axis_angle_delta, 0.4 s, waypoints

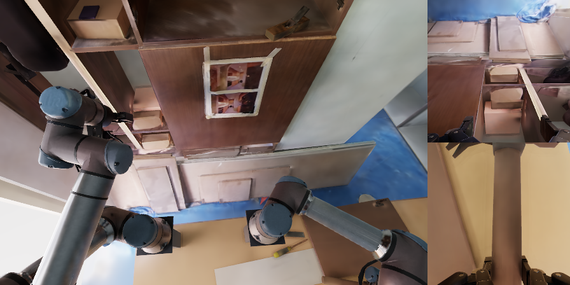R -324 -875 70, 0 0 -100, -98 21 0, 38. L 377 324 868, 47 1 -88, 1 100 2, 87. Camera -101 -26 1489, 49 -2 -87, -7 -100 -2

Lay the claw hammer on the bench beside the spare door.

right position: -6.9 -1.6 -2.8; rotation: 0.03 -0.02 1.00 16.9; gripper: 0.0
left gripper: 8.8
